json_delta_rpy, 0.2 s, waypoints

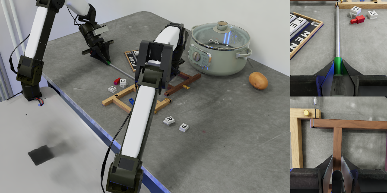R 414 20 34, -3 26 -96, 100 7 -1, 14. L 348 316 15, 6 -81 -58, -100 -8 1, 14. Camera -263 -715 736, 49 62 -61, 78 -62 0

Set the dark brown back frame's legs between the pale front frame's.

{"right": {"position": {"x": -0.7, "y": 3.1, "z": 2.0}, "rotation": {"roll": 1.1, "pitch": 0.0, "yaw": 0.8}, "grip": 0.00}, "left": {"position": {"x": -0.1, "y": 0.0, "z": -0.3}, "rotation": {"roll": 0.0, "pitch": 0.1, "yaw": 0.1}, "grip": 0.00}}
